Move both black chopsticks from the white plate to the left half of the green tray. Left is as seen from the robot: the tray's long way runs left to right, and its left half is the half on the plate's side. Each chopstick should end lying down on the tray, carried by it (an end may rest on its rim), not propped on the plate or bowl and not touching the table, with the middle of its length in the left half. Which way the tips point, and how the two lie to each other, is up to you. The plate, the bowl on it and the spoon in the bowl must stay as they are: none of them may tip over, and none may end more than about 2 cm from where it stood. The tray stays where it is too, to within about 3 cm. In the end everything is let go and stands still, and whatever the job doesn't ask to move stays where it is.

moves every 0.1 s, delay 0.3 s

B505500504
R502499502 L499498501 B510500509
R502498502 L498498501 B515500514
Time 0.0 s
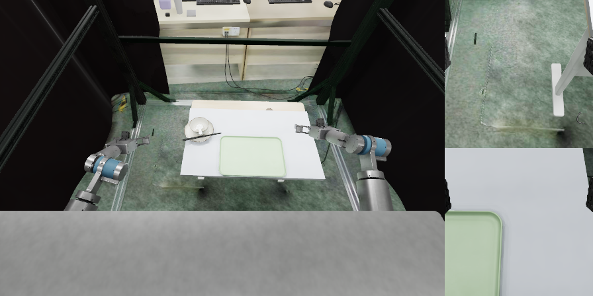C559 R602686395501570572600500499092e605634253 L402694386500567574600500500092e396637241 E500560

R502499501 L499498501 B518500516
B519500518
L499499501 B520501518
B520501518
B520501518
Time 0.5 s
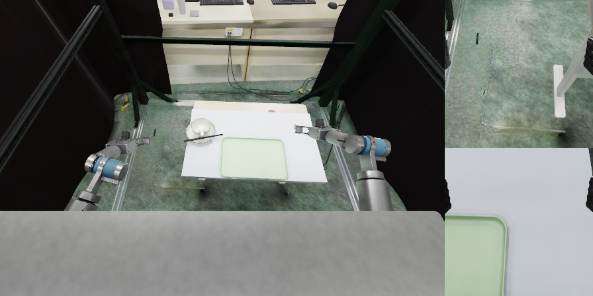C559 R602687394501570572600500499092e605634252 L402694386500567574600500500092e396637241 E500560

B520501518
B519501519
B519501519
B519501519
B519501519
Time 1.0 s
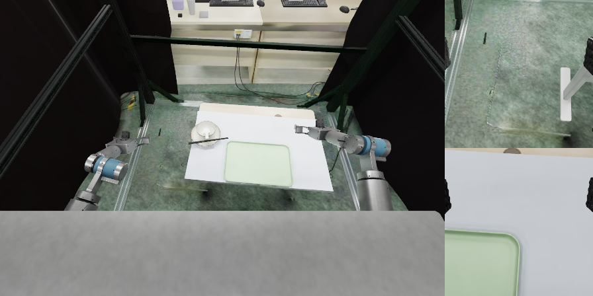C559 R602687394501570572600500499092e605634252 L402694386500567574600500500092e396637241 E500560

B520501518
B520501518
B520501518
B520501518
B520501518
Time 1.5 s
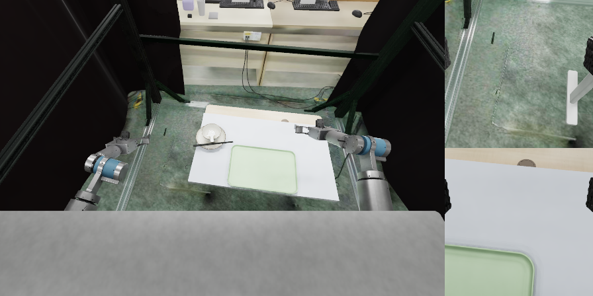C559 R602687394501570572600500499092e605634252 L402694386500567574600500500092e396637241 E500560

B519501519
B519501519
B519501519
B520501519
B520501518
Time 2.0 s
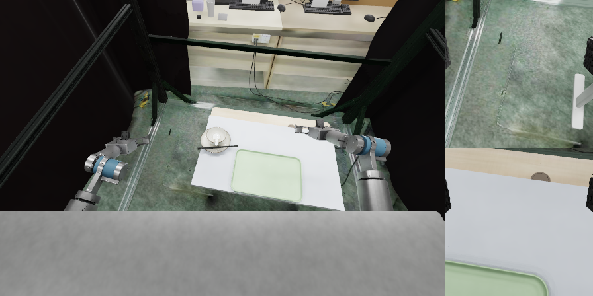C559 R602687394501570572600500499092e605634252 L402694386500567574600500500092e396637241 E500560

B520501518
B520502518
B520502519
B520501519
B519501519
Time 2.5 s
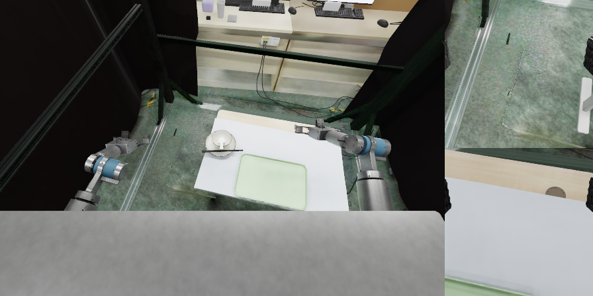C559 R602687394501570572600500499092e605634252 L402694386500567574600500500092e396637241 E500560

B519501518
B519501518
B520501518
B520501518
B520501519
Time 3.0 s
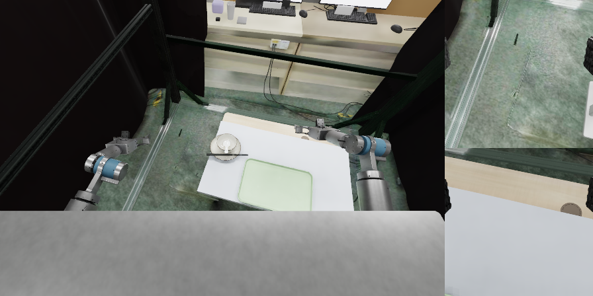C559 R602687394501570572600500499092e605634252 L402694386500567574600500500092e396637241 E500560

B520501519
B520501519
B520501519
B520501518
B519501518
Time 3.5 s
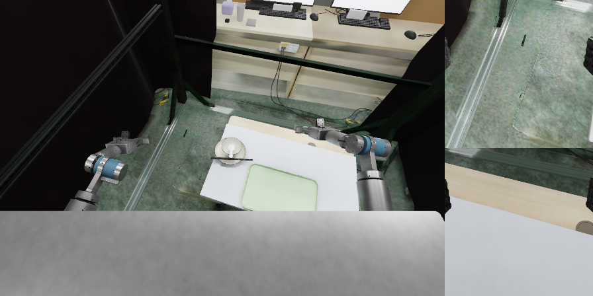C559 R602687394501570572600500499092e605634252 L402694386500567574600500500092e396637241 E500560

B519501518
B519501518
B520501519
B520501519
B520501519
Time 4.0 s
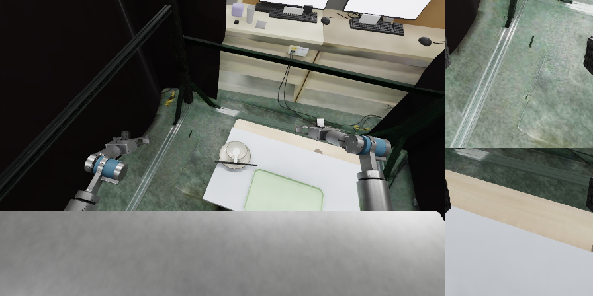C559 R602687394501570572600500499092e605634252 L402694386500567574600500500092e396637241 E500560

B520501519
B520501518
B520501518
B520501518
B515500513
